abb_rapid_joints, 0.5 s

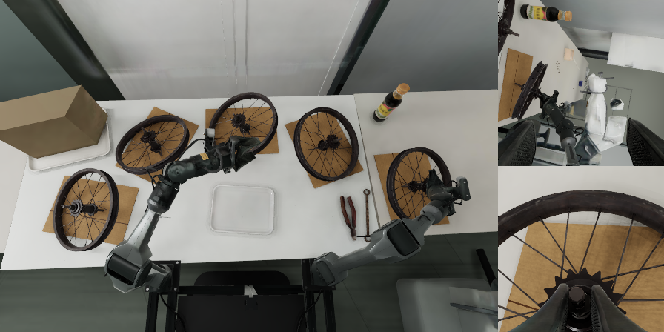R joints -61 116 -84 27 27 0, 284 -745 140, 47 -47 -75, -88 -23 -41, 16. L joints -28 88 -93 -63 45 -36, 324 -40 448, 37 -90 -23, 17 -18 97, 66. Camera 0 -10 1193, 34 -2 -94, -3 -100 1
T_ROB_R: MoveAbsJ [-61.2,116.5,-84.1,27.0,26.7,0.4], vmax, fine, tool0;
T_ROB_R: g_MoveTo 15.5;
T_ROB_L: MoveAbsJ [-28.4,87.9,-92.9,-62.7,45.2,-35.7], vmax, fine, tool0;
T_ROB_L: g_MoveTo 66.2;

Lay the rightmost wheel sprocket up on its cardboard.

T_ROB_R: MoveAbsJ [-61.1,116.6,-84.2,25.9,26.8,1.7], vmax, fine, tool0;
T_ROB_R: g_MoveTo 44.1;
T_ROB_L: g_MoveTo 66.0;
